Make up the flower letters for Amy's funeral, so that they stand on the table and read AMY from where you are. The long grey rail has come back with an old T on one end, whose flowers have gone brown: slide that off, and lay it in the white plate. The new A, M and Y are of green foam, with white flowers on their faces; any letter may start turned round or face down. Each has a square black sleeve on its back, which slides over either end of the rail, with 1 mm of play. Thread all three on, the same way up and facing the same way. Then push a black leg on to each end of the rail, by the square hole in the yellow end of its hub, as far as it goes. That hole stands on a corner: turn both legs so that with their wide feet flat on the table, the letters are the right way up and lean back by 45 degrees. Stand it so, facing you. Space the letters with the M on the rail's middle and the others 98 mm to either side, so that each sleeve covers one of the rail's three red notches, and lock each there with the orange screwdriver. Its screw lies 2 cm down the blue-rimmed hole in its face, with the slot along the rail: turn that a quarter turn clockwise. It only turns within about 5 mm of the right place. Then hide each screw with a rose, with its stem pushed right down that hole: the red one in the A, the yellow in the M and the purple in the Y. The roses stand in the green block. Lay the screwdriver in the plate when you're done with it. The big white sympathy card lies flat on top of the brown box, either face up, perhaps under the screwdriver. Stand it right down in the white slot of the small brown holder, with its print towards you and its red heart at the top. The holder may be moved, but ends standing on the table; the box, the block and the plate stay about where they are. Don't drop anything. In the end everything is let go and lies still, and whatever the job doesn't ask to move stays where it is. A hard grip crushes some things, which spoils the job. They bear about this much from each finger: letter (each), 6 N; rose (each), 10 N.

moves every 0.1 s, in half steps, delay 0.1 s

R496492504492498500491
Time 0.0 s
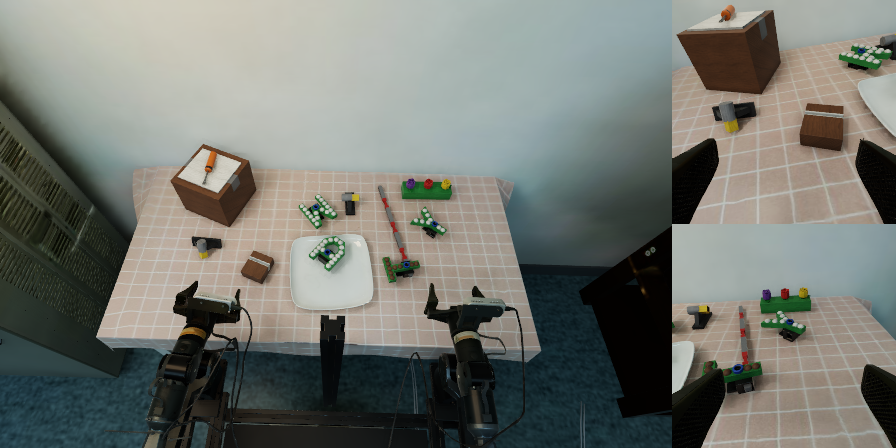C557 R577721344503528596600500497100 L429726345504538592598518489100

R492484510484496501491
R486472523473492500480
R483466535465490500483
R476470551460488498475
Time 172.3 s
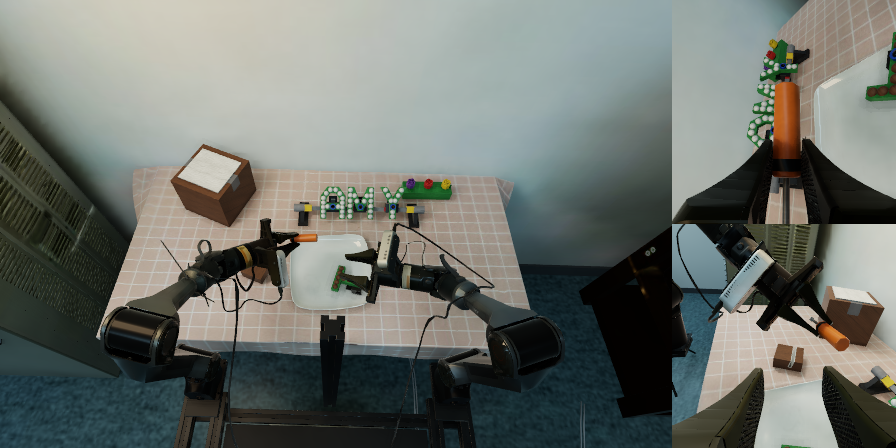C557 R506706348405521525522485596042 L484714365580535549504578438019

R499500496 L536478403505538490490
L519468447508520490490
L511462479509508492490
L506458500509502492490
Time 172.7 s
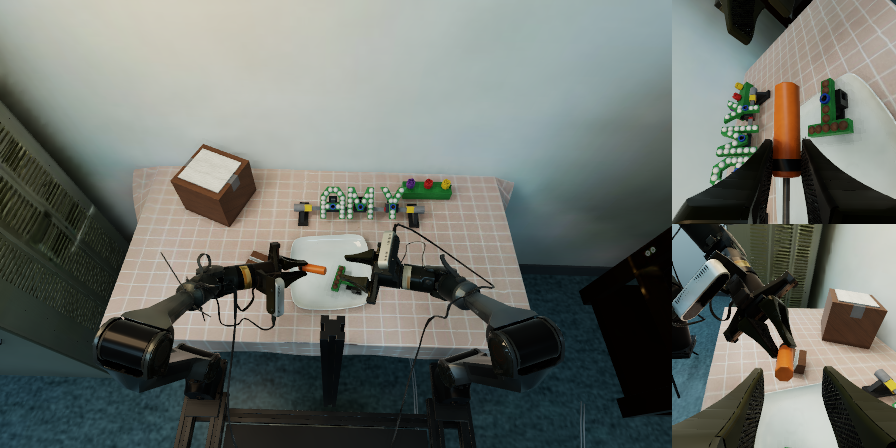C557 R506706348405521524521485597042 L488716354585535538496577436019

L505460506509500492490
L504460507512500492490
L504458507512500492490
L504464507510500493490
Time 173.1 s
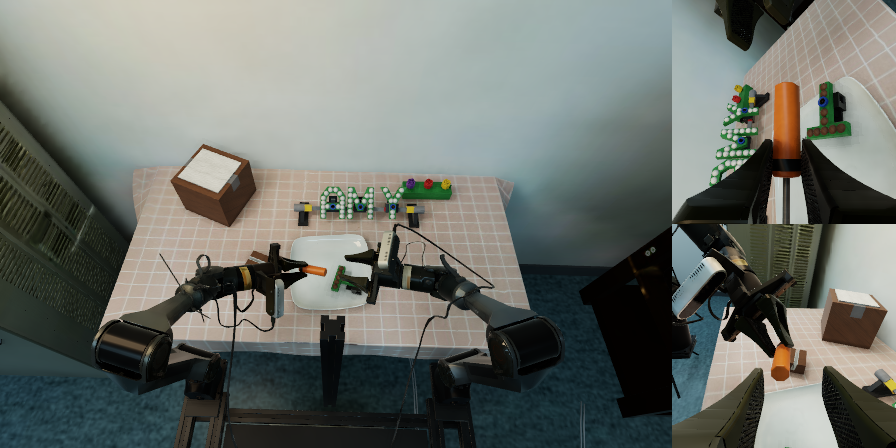C557 R506706348405521524521485597042 L488714354586533538497578438019

L502474509506498495490
L500484508
L500492506
L500496503
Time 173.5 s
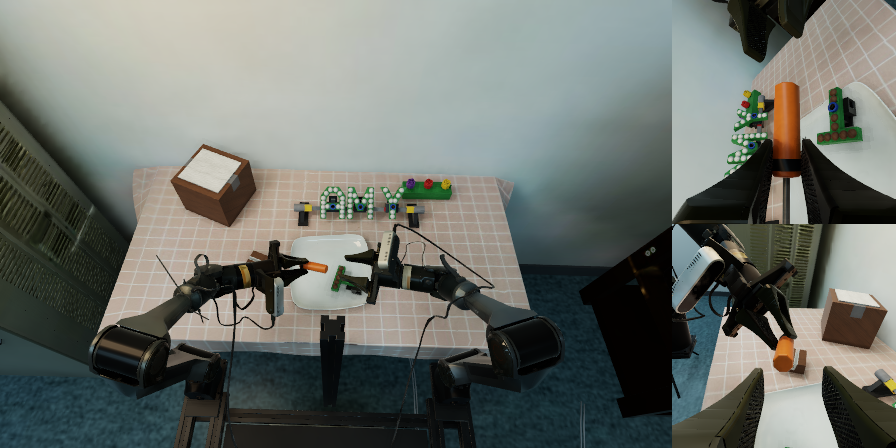C557 R506706348405521524521485597042 L489711354587531539498580440019

hold
hold
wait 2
R481506503499504499500
R463514507497508497500
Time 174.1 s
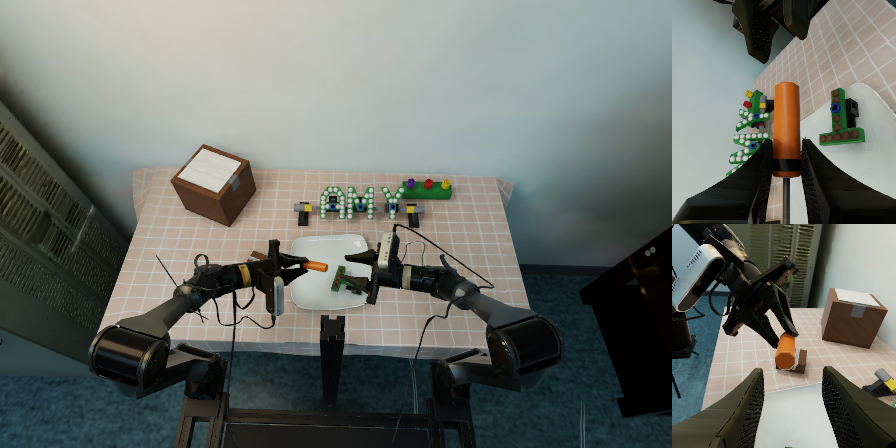C557 R505706347405521523521485597042 L488711354587531539499580440019

R450524513495514494500
R444530522493518493500
R445526526496516493500
R446516530499510496500
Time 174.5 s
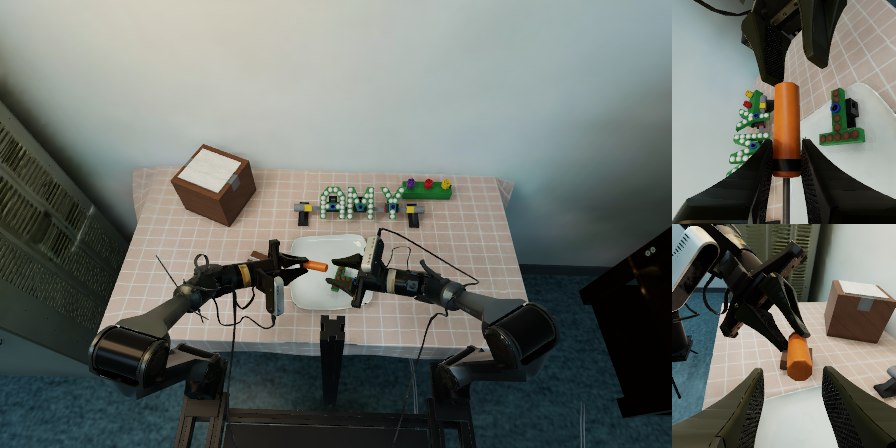C557 R495712348407526527525488596042 L488711354587531539499580440019

R458506528501506499493
R469502523503504500493
R482498516
R492496512
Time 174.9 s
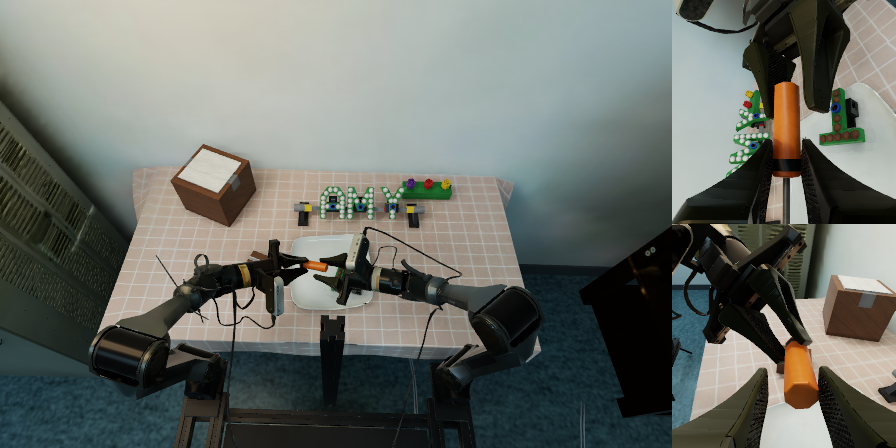C557 R490713350408526528526488596035 L488711354587531539499580440019

R495494510500504500465
R497494508500504500465
R496494504500502500480
R496494501500500500481
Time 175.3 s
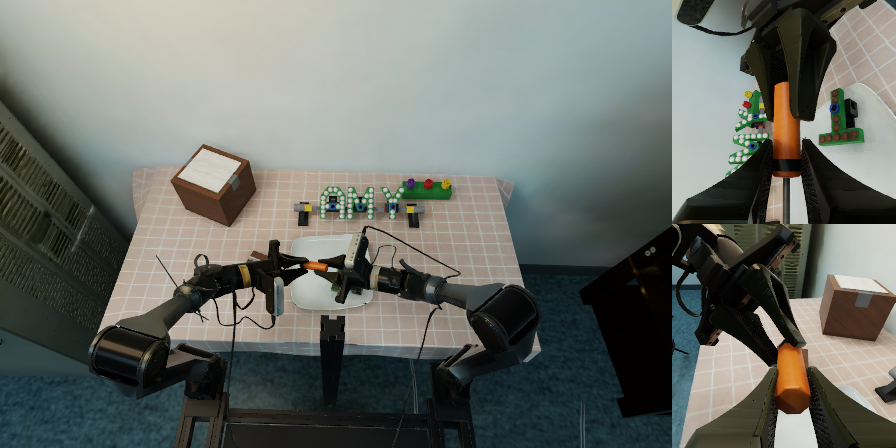C557 R490713351408526530527488595020 L489711354587531539499580439019

R496496501500500500481
R496496501500500500481
R497496500
R497496500
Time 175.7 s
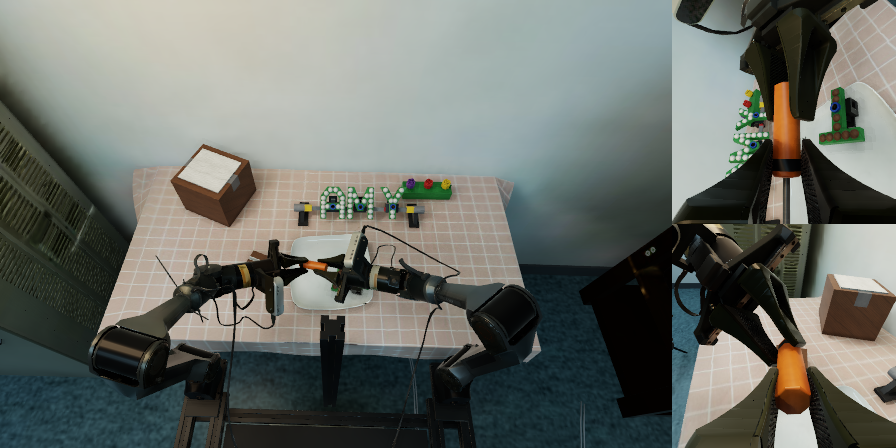C557 R490713352408527530528487595020 L488711355586531539499580439019

R499496499
R499496499
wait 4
L501498501500500500516
L501498501500500500516
L500500500500500500512
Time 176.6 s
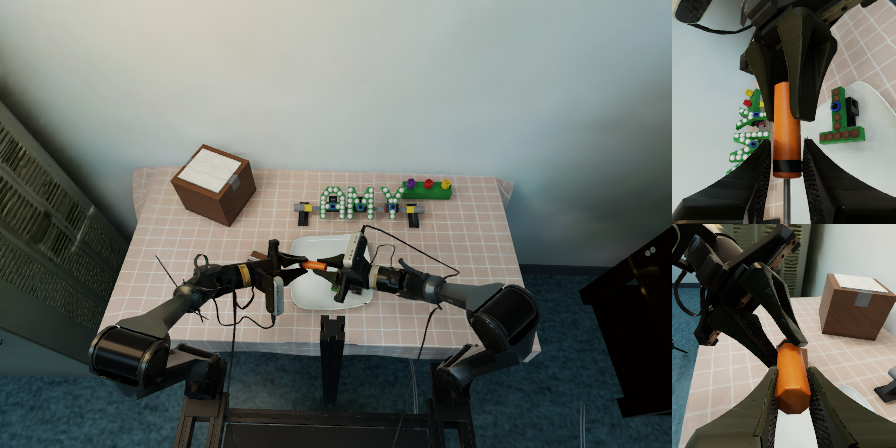C557 R489713351408526529527488596020 L488711355587531540499580440033

R504500504
R504500504 L499504499
R504502504
R504500502
hold
L486498494
L474494489
L460490480
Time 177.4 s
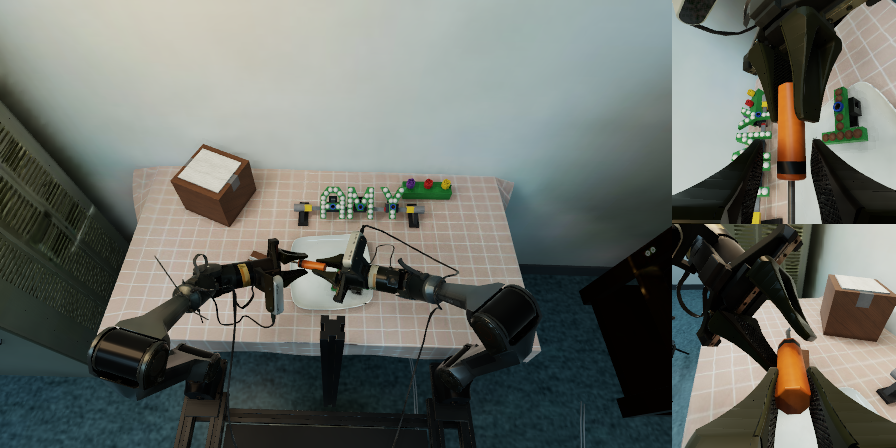C557 R489713351408526530527488595020 L486709355586530541500580440034

L455488471
L460490471
L467494473
R495516521515502484490 L482500481
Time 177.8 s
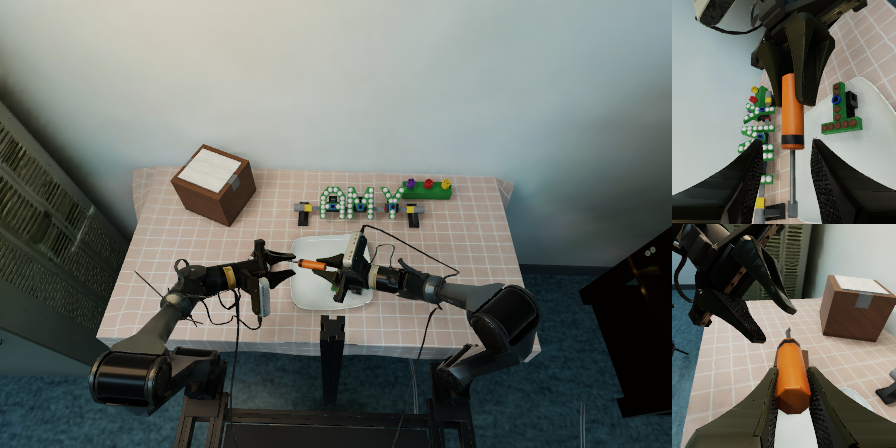C557 R489713352408526530527487595020 L479707352586530541500580440034

R489530545528502466490 L492504485
R488546582550504439490 L498506491
R488562608562506416490 L499506493
R500564619568504400490 L499504493
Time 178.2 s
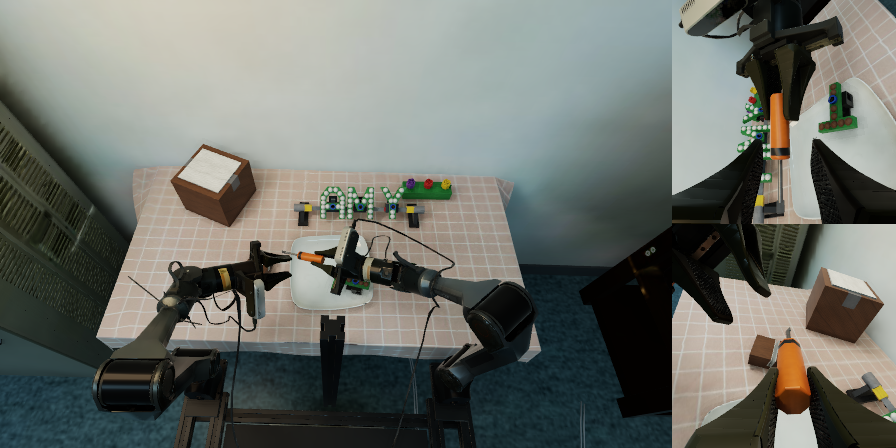C557 R488718366420544541518452586020 L479707351586530540500580440034

R513560624569502391490 L499504493
R527542619562500387490 L499504496
R537530609558498385490
R548514591545498383490
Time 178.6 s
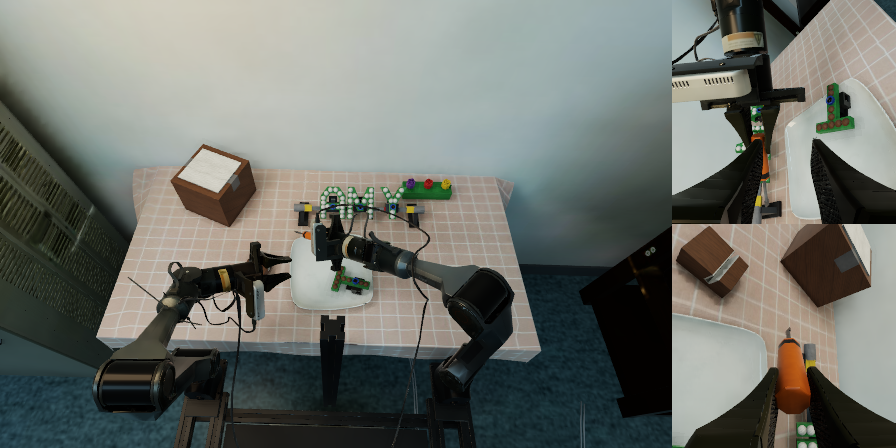C557 R492722384448562559482425563020 L479707351587530540500580440034

R556500582536502386490
R558490561526502392490
R558486542517504403490
R545500532509504430490
